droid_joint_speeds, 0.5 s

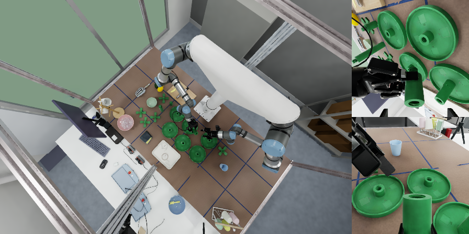R joints 19 -59 99 -39 93 9, 362 54 181, 26 70 -67, 95 -30 6, 40. L joints -11 -94 -118 -156 -69 107, 333 126 241, 52 -68 -52, 26 70 -66, 88. Camera 554 -51 1503, -13 -12 -98, -67 74 0

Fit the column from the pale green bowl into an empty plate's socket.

[0.00, 0.00, 0.00, 0.00, 0.00, 0.00, 1.00, 0.00, 0.00, 0.00, 0.00, 0.00, 0.00, 0.03]
